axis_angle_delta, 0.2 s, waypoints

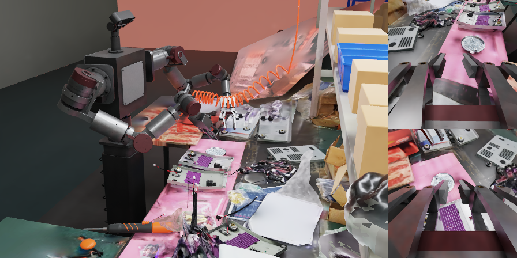R 393 111 134, 22 67 -71, 95 -30 0, 20. L 401 368 95, 31 -73 -60, -92 -39 0, 37. Camera 937 -1679 855, -32 88 -34, 94 34 0

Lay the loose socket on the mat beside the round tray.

right position: -0.2 -1.1 0.4; rotation: -0.25 0.74 -0.62 1.1; gripper: 2.2
left position: 0.0 0.0 0.0; rotation: -0.56 0.66 0.50 0.2; gripper: 3.8
